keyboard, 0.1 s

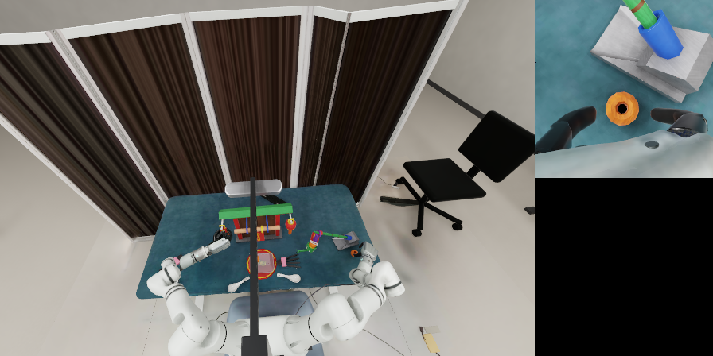R 487 1198 524, -36 86 35, 68 -1 73, 55, tips 0 94 122, -9 138 139, -14 82 80, -29 82 69, -48 84 66. L -278 1014 572, -6 26 96, 100 -2 7, 33, tips -4 96 113, 14 123 138, 14 82 76, 29 81 63, 47 85 58. Camera 1255, -3 73 69, 100 4 0

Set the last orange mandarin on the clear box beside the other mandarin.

R> f5 w1 x1 L> x33
